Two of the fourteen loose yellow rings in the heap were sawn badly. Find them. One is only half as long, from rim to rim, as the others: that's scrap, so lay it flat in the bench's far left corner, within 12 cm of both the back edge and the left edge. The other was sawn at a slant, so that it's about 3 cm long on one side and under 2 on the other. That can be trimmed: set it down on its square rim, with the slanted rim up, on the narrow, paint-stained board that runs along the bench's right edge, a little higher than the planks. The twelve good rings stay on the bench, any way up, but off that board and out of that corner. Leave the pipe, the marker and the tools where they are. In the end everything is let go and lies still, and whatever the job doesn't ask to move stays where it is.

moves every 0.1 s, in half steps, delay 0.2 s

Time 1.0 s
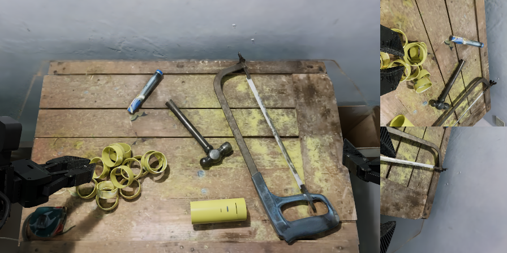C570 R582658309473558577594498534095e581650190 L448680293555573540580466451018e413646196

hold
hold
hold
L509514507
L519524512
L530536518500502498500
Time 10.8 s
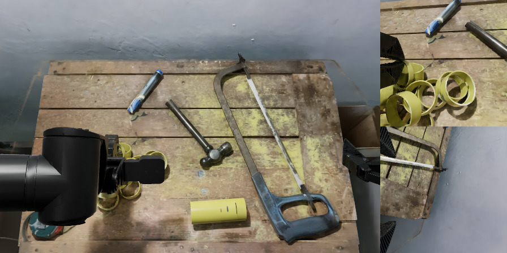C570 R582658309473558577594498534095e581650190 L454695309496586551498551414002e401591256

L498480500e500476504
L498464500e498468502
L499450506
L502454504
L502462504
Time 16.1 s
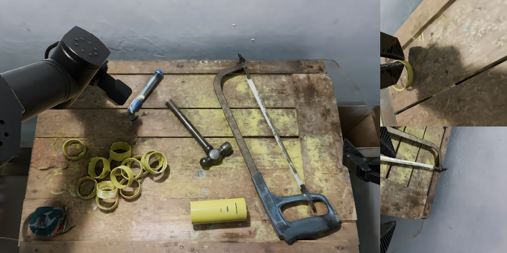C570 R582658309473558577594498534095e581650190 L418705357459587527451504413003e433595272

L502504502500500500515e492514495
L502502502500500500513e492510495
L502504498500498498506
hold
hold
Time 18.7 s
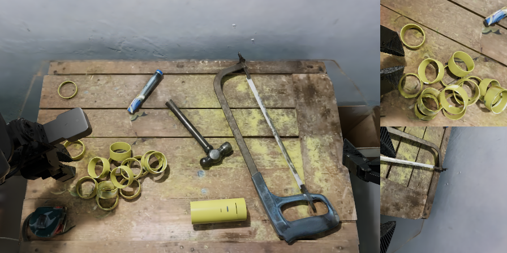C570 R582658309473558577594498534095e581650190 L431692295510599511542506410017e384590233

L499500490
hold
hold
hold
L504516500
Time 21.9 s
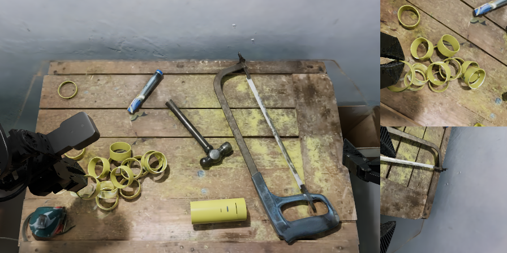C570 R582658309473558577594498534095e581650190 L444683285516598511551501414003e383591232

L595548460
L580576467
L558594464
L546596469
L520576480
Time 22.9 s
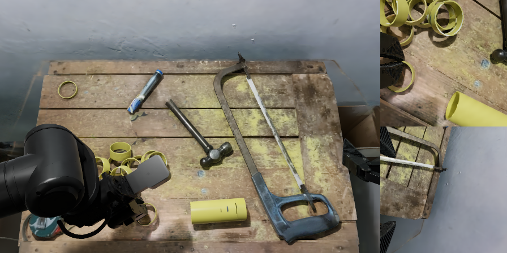C570 R582658309473558577594498534095e581650190 L472704275518598511551500414003e396608244

L498502498500500500513
L500500498500500500505
hold
hold
hold
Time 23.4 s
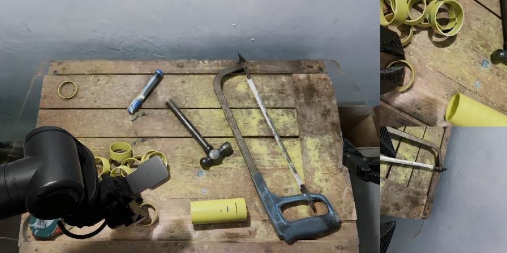C570 R582658309473558577594498534095e582650189 L472705275519598511551500414017e395608243

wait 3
R477508491498486496460 L496482498
R452516482499472492460 L492462495
R427528470495460487460 L485432504
R416536462494452485460 L483414508
R410536462496448483460e575462480 L453422523
R412538462496448483468e579462495 L426436534
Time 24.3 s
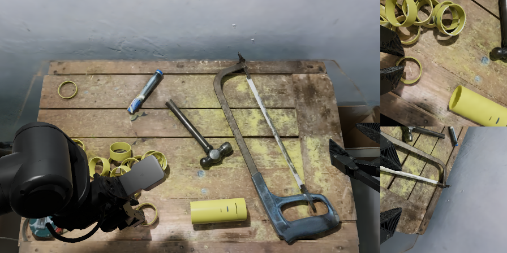C570 R571660305461560570585492553055e587647186 L470697272519598510551499414017e392605241

R414538460494448481479 L399464539
R412536460494448483491 L395484540
R412532464496448483500 L390492534
R413532466498448484500 L390490532
R413530468498448482500 L390482532500498500540
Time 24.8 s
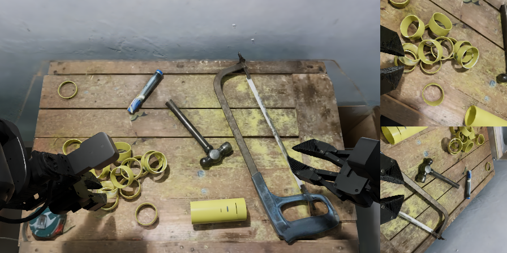C570 R550668297445568548555486582019e603640187 L452687279519597511550500413017e384594231

R413530468498448482500 L390476534500498500540
R413526470498446484500 L410480528500498502540
R413526472498446484500 L435486521500498502521
R414524476500448482500 L471492511502498500510
R412522476502448484500 L487496507
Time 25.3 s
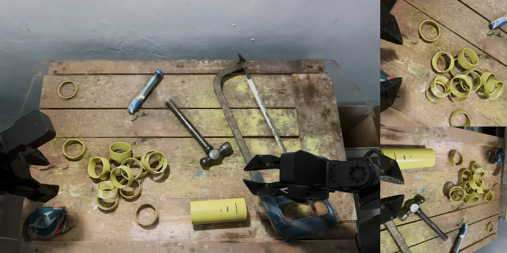C570 R526677286440578515505485599018e612636209 L425682287519598510550499413059e378587217

R412522476502448486500
R410522476500448486500
R408522476500448484500
R406520477500448484500
R404520475500448486500
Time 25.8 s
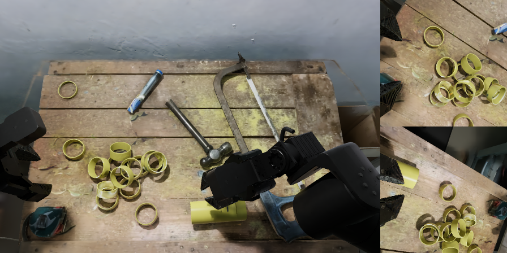C570 R507684278449586490463489592018e605638233 L422682288519598511551500414065e377587215

R406520477500450486500
R426516482499460490500
R445510490501472492500e439476558
R474506497500486496500e474478537
R491500505502494498500
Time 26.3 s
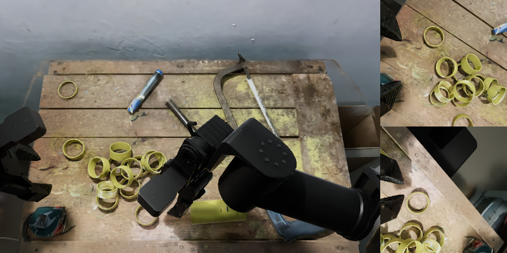C570 R484690270470590469425498566018e581638253 L422682288519598511551500414065e377587215

R500500504
hold
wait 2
R493514493
R487528487502502500500
R484544480
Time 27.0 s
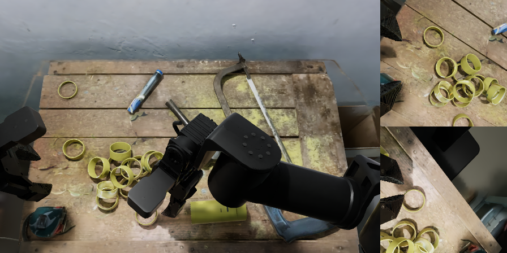C570 R482691270473591469422499563018e578636257 L422682288519597511551500414065e377587215

R485556474e491508495
R486550478e492504499
R494536485
R493520493
R497514494
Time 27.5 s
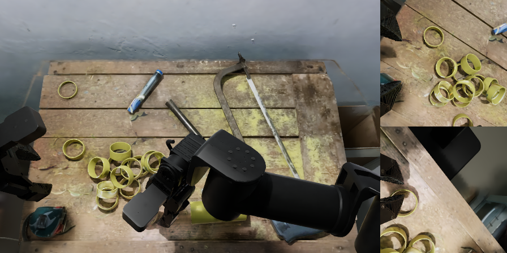C570 R479701266473591470423498564018e576637255 L422682288519597511551500414065e377587215

R498510496500500500481
R498506498500500500481
R498502498500500500487
hold
R500484498
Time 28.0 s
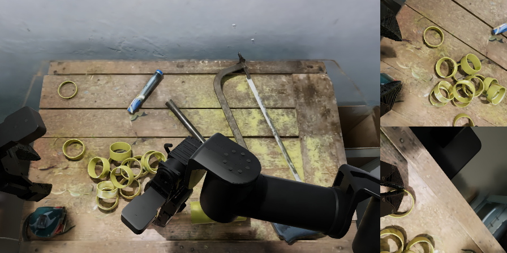C570 R478704265473591470423498564003e575638255 L422682288519597511551500414065e377587215

R500468498
R500456502
R501454506
R499470506e504484519
R499488506e502488514
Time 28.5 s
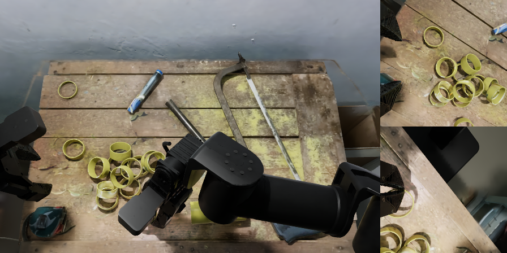C570 R478698264473591469423499564003e576637256 L422682288519597511551500414065e377587215

R503498506
hold
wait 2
R506466503
R510434503
R511396509
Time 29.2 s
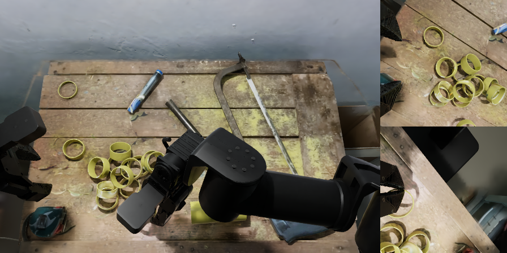C570 R478694265473591469423499564003e576635258 L422682288519597511551500414065e377587215

R515378512
R516370516e512434556
R520370516e513422560
R560402535506500499498
R590432542
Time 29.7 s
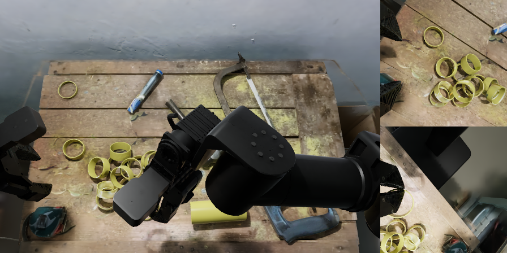C570 R481671265473590467423500564003e578628265 L422682288519597511551500414065e377587215

R615472547
R621492548e618450471
R628504545e619444461
R631500553
R629500551500504496498
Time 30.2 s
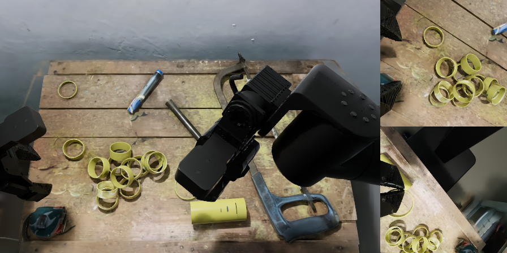C570 R502657272473591468422499562003e598616266 L422682288519597511551500414065e377587215

R630504547
R628504547e570448448
R630504545e562448451
R631502549
R630502547
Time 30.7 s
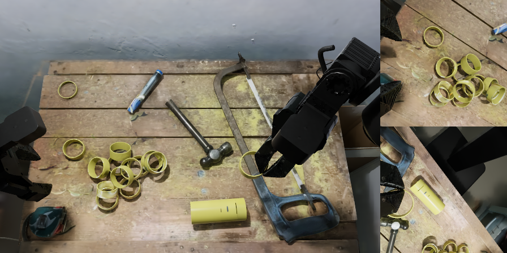C570 R536657285474591468422499562003e620603252 L422682288519597511551500414065e377587215

R628504543
R628504543
R626512542
R622520542
R589562530496504498498
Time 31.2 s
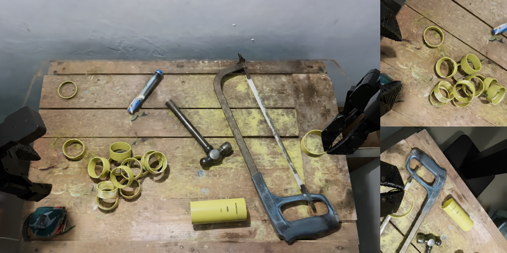C570 R567657296474592469422499562003e628597244 L422682288519597511551500414065e377587215

R558600521
R530626505e477536522
R522630500e471538523
R518624500
R512620501
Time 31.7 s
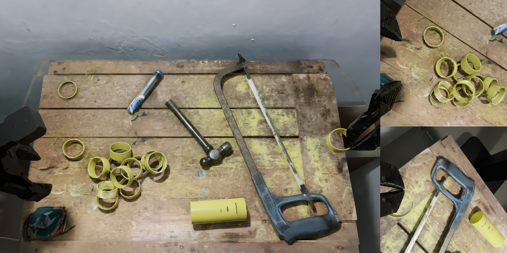C570 R585677302475592469423500564003e625601246 L422682288519597511551500414065e377587215

R504594496
R498566496
R496536498
R498522496
R500510498500500500516
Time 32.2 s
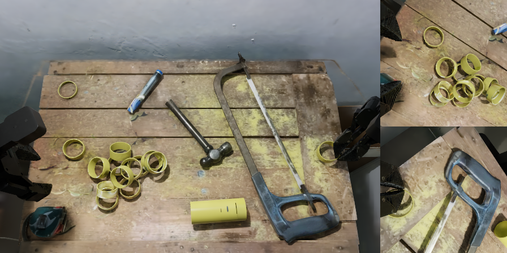C570 R588698303475592469423501564003e617610252 L422682288519597511551500414065e377587215

R500506498500500498516
R500504498500500500513
R500504496498500500506
R500504496
R498502498
